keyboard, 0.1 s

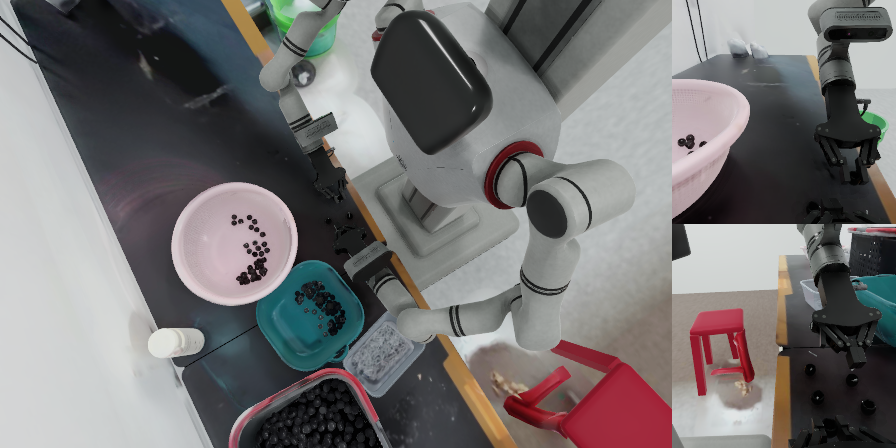R 7 1018 336, 45 50 -74, -86 0 -52, 15. L 6 995 252, -48 46 74, 84 0 55, 0. Camera 1046, 0 97 25, 100 0 0

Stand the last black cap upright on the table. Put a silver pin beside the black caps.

R> f3 x6 L> a4 f1 w5 x1
